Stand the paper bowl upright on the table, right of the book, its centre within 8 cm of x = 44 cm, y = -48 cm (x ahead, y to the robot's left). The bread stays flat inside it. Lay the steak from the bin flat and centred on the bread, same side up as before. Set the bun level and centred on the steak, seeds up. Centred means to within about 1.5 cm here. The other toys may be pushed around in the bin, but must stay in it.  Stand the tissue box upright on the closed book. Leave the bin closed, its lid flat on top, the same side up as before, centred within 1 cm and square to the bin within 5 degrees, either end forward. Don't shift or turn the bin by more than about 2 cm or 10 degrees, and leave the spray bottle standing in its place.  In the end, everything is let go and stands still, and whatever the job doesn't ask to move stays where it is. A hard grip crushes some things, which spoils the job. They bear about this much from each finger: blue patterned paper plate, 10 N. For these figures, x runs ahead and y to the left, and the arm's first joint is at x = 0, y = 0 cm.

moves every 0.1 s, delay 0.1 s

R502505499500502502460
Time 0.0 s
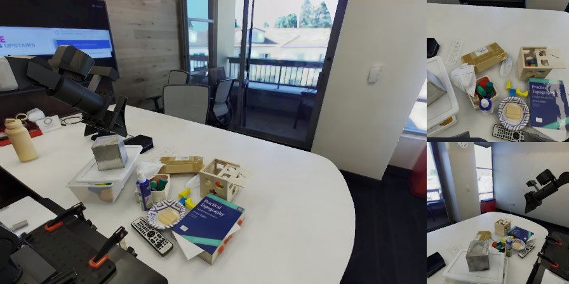C527 R425567395535566567588501453073

R503509498501503504460
R507523495502507509473
R509537492502511514495
R508552488500513519510
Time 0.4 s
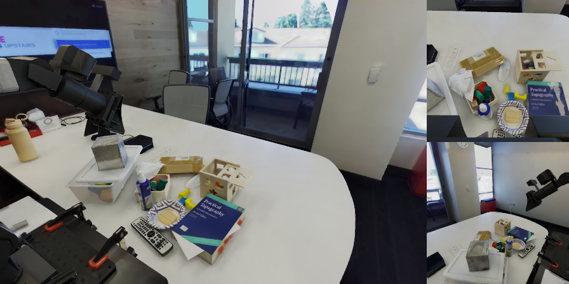C527 R429568395538563568586504449029

R506557488501513522500
R501545492501509518500
R500548493500509519500
R501551493501511521500
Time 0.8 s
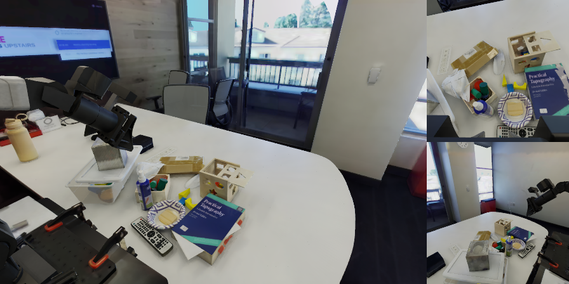C527 R433579392538566565577517438032

R500546493500509519500
R499551491500510520500
R501550492502511520500
R499545491500509518500
